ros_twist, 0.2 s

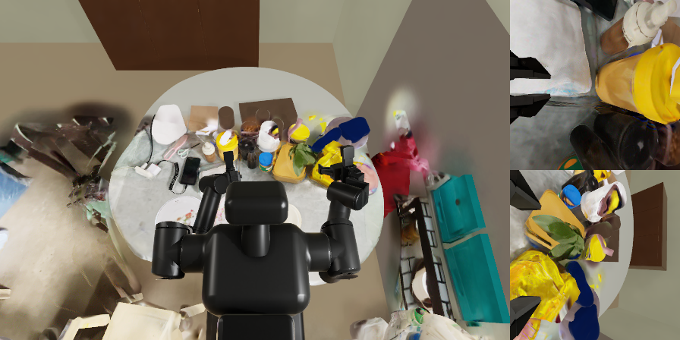R 457 -333 258, 77 22 -59, 25 -97 -4, 107. L 494 110 63, 53 6 -84, 13 -99 1, 22. Camera -171 5 1330, 48 -1 -87, -1 -100 0

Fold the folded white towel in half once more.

right_twist: {linear: {x: 0.000, y: 0.000, z: 0.000}, angular: {x: 0.00, y: 0.00, z: 0.00}}
right_gripper: {position: 0.107}
left_twist: {linear: {x: 0.004, y: -0.028, z: -0.031}, angular: {x: 0.00, y: 0.07, z: 0.04}}
left_gripper: {position: 0.021}
